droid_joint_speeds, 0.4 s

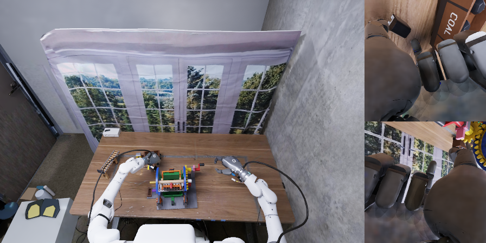R joints -65 -48 11 -96 -22 40 13, 528 -255 234, 32 48 -81, -92 -5 -39, 28, tips -72 -142 226, -70 -179 227, -35 -148 128, -15 -150 123, 1 -156 117. L joints 20 35 37 -70 68 -32 -20, 642 175 34, 12 22 -97, 89 -46 1, 46, tips -62 142 221, -61 198 222, -27 155 120, -5 155 118, 13 161 109. Camera -129 -55 1312, 70 1 -71, 1 -100 -1

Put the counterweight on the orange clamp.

[0.00, 0.00, 0.00, 0.00, 0.00, 0.00, 0.00, 0.68, 0.000, 0.000, 0.000, 0.000, 0.000, 0.000, 0.000, 0.000, 0.000, 0.000, 0.000, 0.000, 0.000, 0.000, 0.000, -0.02, -0.02, 0.04, 0.08, 0.06, 0.01, 0.06, 0.95, 0.012, 0.025, -0.005, 0.010, -0.026, -0.004, 0.000, 0.000, 0.000, 0.000, 0.000, 0.000, 0.000, 0.000, 0.000]
